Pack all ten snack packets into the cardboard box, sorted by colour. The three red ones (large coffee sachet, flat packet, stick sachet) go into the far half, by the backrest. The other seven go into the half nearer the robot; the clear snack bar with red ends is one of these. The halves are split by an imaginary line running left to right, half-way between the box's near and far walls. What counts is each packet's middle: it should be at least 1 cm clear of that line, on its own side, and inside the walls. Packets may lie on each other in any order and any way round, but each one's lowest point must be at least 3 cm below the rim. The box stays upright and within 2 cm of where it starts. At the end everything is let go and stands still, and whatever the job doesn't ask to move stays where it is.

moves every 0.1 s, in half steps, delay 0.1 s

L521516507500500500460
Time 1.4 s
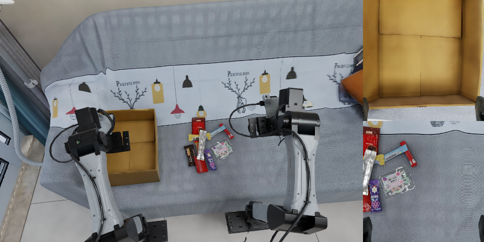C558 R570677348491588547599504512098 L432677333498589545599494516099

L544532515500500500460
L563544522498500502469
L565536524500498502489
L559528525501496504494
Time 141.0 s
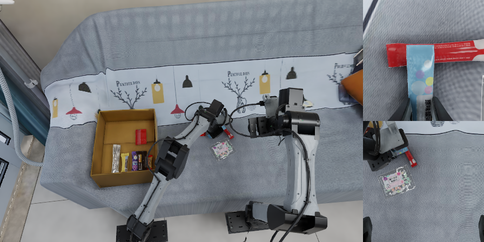C558 R570677348491588547599504512098 L536746383536591520554497416020

L495504503500500500507
L497506504
L499510504
L501512504
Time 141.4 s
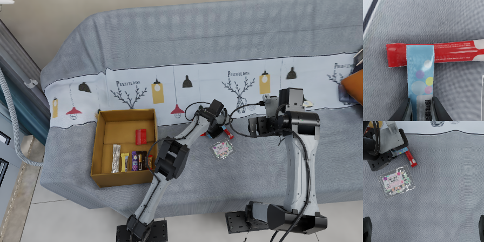C558 R570677348491588547599504512098 L536746383536591520554497416020

L500500500
L500500500
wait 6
L492470499
L488440496
L468402487496492501500
L449368476494486501500
L428360467492480501500
L437374474496484499500
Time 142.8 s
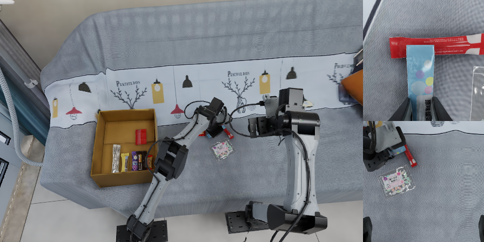C558 R570677348491588547599504512098 L534741381535592518557495418020

L433382474498482500500
L427412461493482503500
L416430451487480506500
L408432450487478506500
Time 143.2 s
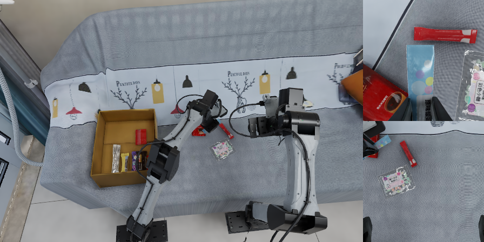C558 R570677348491588547599504512098 L526727380534592520563493423020

L406426455491476505500
L404426451491474505500
L404428449493474505500
L404436449493474507500
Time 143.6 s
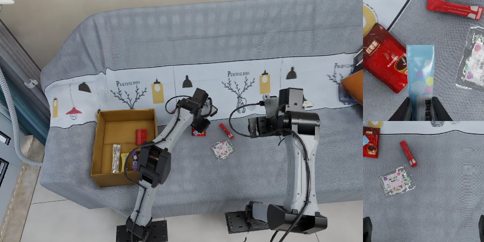C558 R570677348491588547599504512098 L514720375531593519571490431020

L403442447491474507500
L401448447491474507500
L399452444491472509500
L399456442491472509500
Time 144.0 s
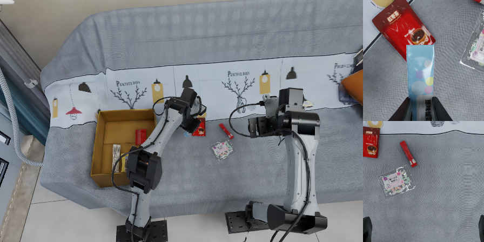C558 R570677348491588547599504512098 L502714371528594519580488440020

L402456441491472509500
L402460439491472507500
L400464438491472507500
L400466436491472509500
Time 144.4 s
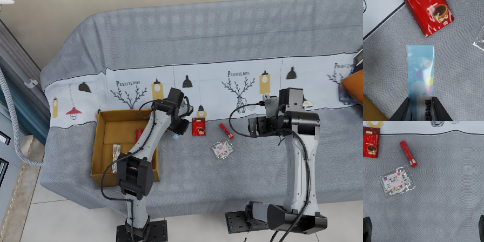C558 R570677348491588547599504512098 L490711366524595519587488452020

L402468437491472509500
L405472435493472509500
L403476433491472509500
L403478433491472509500
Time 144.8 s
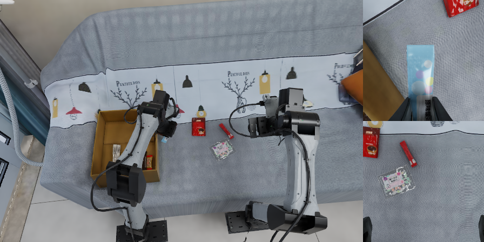C558 R570677348491588547599504512098 L476709360520596520593488466020

L405480433493474509500
L407484431493474509500
L407484429493476509500
L409486432493476509500
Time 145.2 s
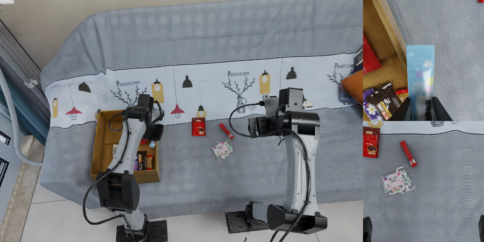C558 R570677348491588547599504512098 L463708355515597520597489480020

L409490432493476509500
L413494430491478509500
L413496430493480507500
L415500431493482507500
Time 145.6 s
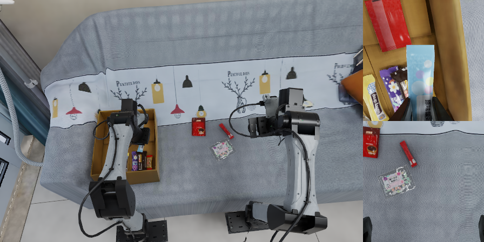C558 R570677348491588547599504512098 L449708350510597520599490495020

L417502431493484507500
L423506436495488509500
L424512440497490510500
L427522445497490510500
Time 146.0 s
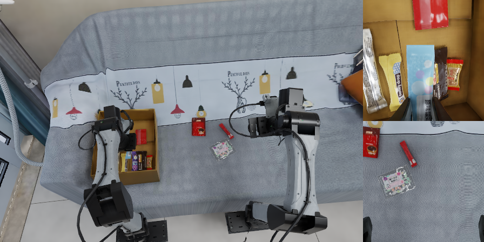C558 R570677348491588547599504512098 L436711343507598517599491508020

L428528453500490510500
L441538465503494509500
L453540475503498509500
L466528483505502509500
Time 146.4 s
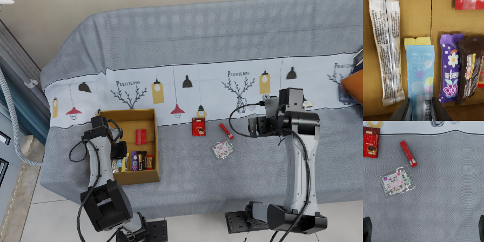C558 R570677348491588547599504512098 L426718337505599515598492516020

L477524490505504509500
L483524491505504509500
L485526490503504507500
L486522488501504506500
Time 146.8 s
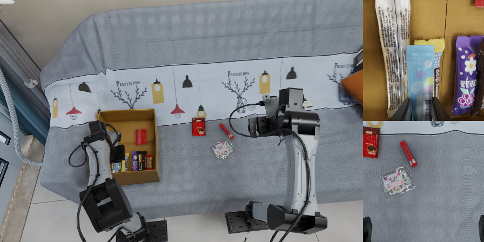C558 R570677348491588547599504512098 L423724337504599517598493516020

L488512488501504506500
L492512489499504504500
L494514487
L496518485
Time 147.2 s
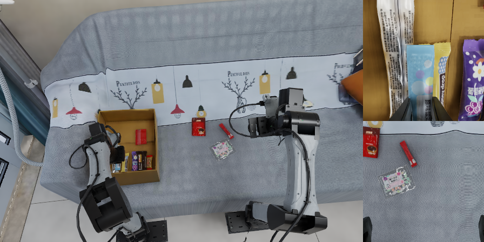C558 R570677348491588547599504512098 L422726337503598519599494516020

L496522483
L496524483495502503500
L496518485495502503500
L496514485495502503500
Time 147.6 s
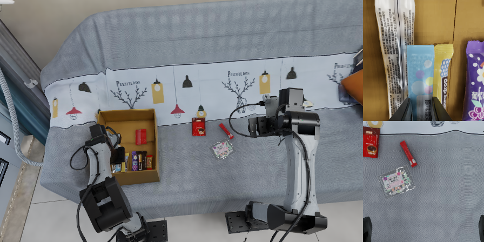C558 R570677348491588547599504512098 L421728337503598519599494516020

L496510485496502501500
L499510482494502501500
L499510482494502501500
L499510480494502501500
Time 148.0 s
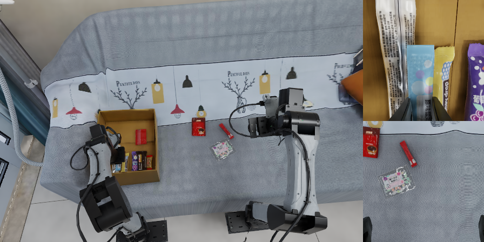C558 R570677348491588547599504512098 L421729338502598520599494516020

L499508480494502501500
L499508480492502501500
L499508480494502501500
L499508480494502501500
L499508480494502501500
L499508480494502501500
L499508480494502501500
L499508480494502501500
L499508480494502501500
L498504484494502501500
L498500490
L499498492
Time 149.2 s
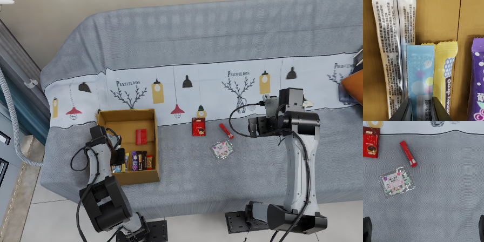C558 R570677348491588547599504512098 L421730336502598518599495515020

L499498494
L499498494
L501498494
L501498494
L501498494
L501498494
L501498494
L501494494498500500540
L503492494498500500540
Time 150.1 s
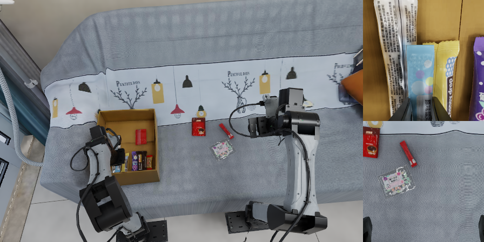C558 R570677348491588547599504512098 L421730336502598518599495515028

L505462493498500500540
L509434493500502500540
L531398499500510502532
L552372504504518503512
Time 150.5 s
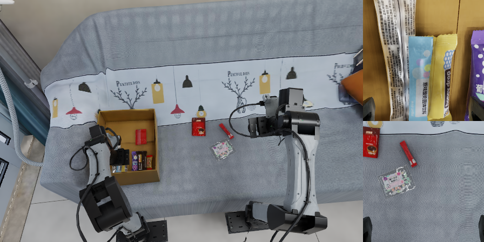C558 R570677348491588547599504512098 L421727335503599516599495515092

L575384501502522502500
L589410497498524500500
L590442493494522499500
L590454495494518499500
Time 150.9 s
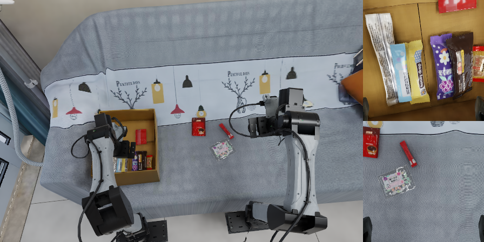C558 R570677348491588547599504512098 L431712338503598517600497502098

L589460503496518499500
L588460509500518500500
L587468511500518500500
L587476513498518500500
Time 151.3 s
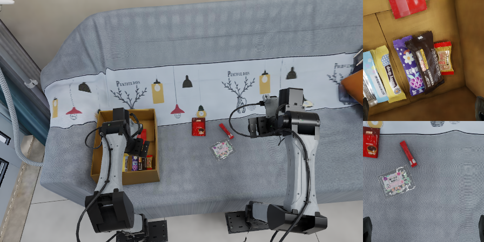C558 R570677348491588547599504512098 L445708339505599515599497487098

L587484515498518500500
L586490517496520499500
L586494517496520499500
L586494519498522500500
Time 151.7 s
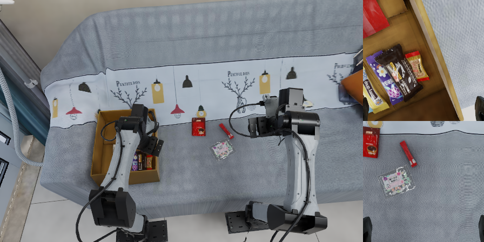C558 R570677348491588547599504512098 L459707341507599513596497473098

L588496519498522500500
L588498519500522500500
L588500519500522498500
L588502519500524498500
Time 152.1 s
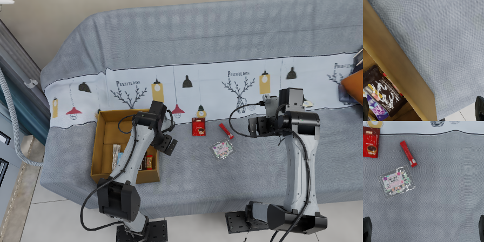C558 R570677348491588547599504512098 L472707344509599511591496459098

L590504522500524498500
L593506524502526498500
L596510522503526496500
L595512524503526496500
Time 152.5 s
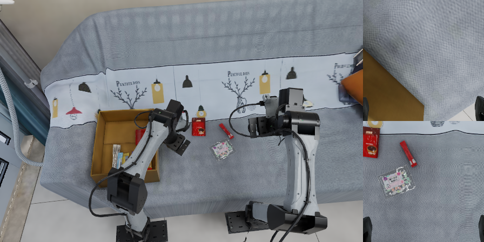C558 R570677348491588547599504512098 L485710346510599508584496447098

L597512527505528495500
L599514529505528495500
L601516527505528493500
L601516527507528493500
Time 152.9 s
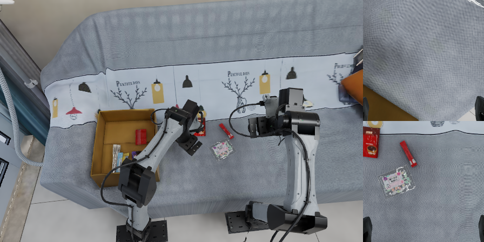C558 R570677348491588547599504512098 L497713348510599505576496436098

L601520527507528493500
L603522526505528493500
L605524526505528491500
L604528524505526491500
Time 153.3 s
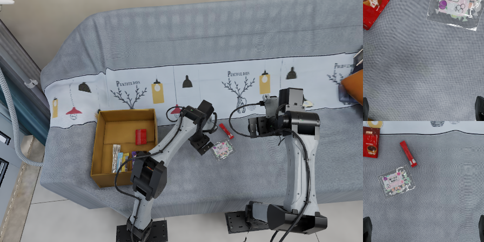C558 R570677348491588547599504512098 L510717352511599505567497426098

L602530519503524490500
L605532518503524490500
L605536518503522490500
L599538515501520492500
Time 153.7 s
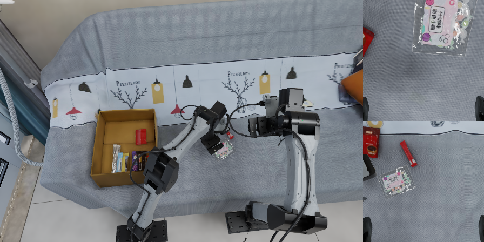C558 R570677348491588547599504512098 L522723355512599505558497419098

L577528510501514492500
L566526504499510492500
L559524501499506492500
L560524503499504492500
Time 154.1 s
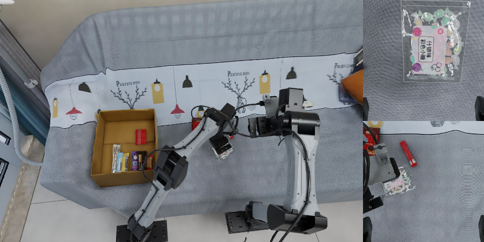C558 R570677348491588547599504512098 L531728357513599506553498415098

L557526498499504494500
L549526495497502493500
L541522494497500493500
L537520497497500493500
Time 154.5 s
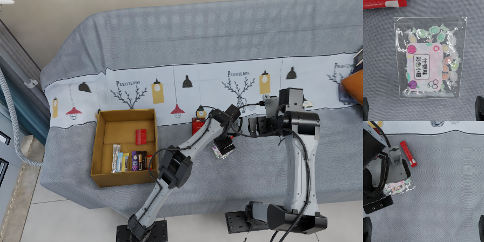C558 R570677348491588547599504512098 L536731358513599506551498414098

L537520497499498494500
L537522497499500492500
L537524495499500494500
L535522495499500494500
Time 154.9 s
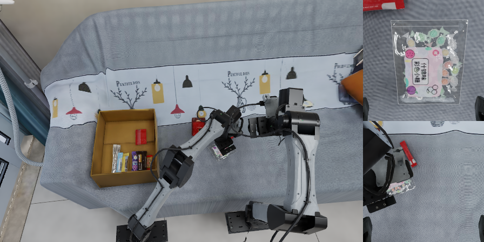C558 R570677348491588547599504512098 L537733359513599506551498414098

L531522493497498493500
L529518494497498493500
L527514494497498493500
L527514492497498493500
